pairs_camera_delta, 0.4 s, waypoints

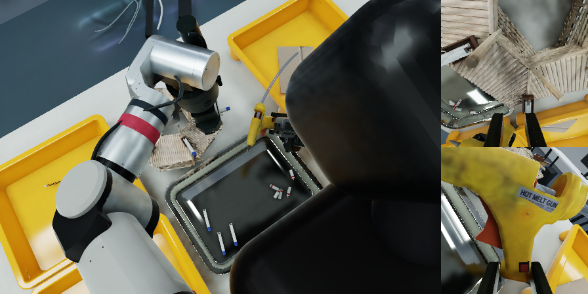R 135 -59 877, -75 -18 64, 12 -98 -13, 29. L -21 -70 815, 19 29 94, -23 -92 33, 20. Camera 891, 0 -34 -94

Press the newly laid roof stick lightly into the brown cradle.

R: position x=+0 y=+0 z=+0 grip=-29 | L: position x=+0 y=-1 z=-1 rotation rx=+0.2 ry=-0.3 rz=+1.0 grip=+1
